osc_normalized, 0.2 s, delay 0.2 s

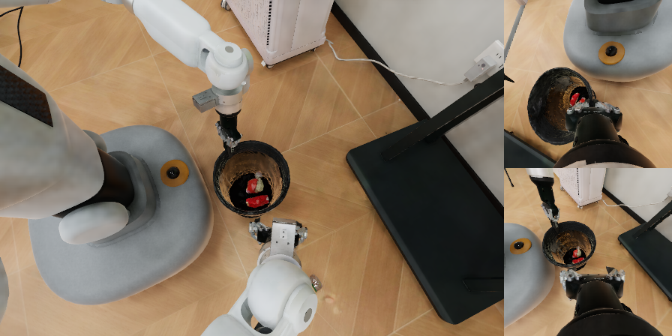R 410 -296 389, 31 40 -86, 84 -54 6, 91. L 378 -36 313, -20 -28 -94, -20 95 -24, 12. Camera 309 -348 1049, 15 30 -94, 90 -44 0

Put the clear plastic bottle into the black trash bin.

[-0.003, -0.239, -0.239, -0.060, 0.057, -0.187, -0.80, 0.000, 0.000, 0.000, 0.000, 0.000, 0.000, 1.00]
